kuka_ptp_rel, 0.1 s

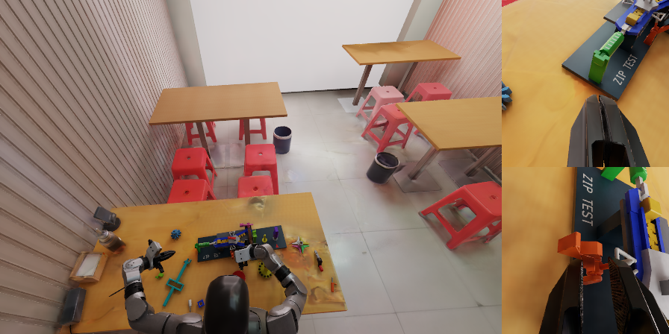R joints -41 -30 31 2 -6 5 52, 305 20 67, 24 81 -54, 86 8 50, 17. L joints -39 81 -35 45 -61 -1 -80, 306 288 131, 50 -71 -50, -78 -62 10, 0. Camera -74 -67 1085, 67 -2 -74, -6 -100 -3

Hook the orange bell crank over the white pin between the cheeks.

R: PTP_REL {A1 0.23, A2 -0.71, A3 -0.42, A4 -0.55, A5 0.53, A6 -0.18, A7 0.51}
R: GRIP(16.2)
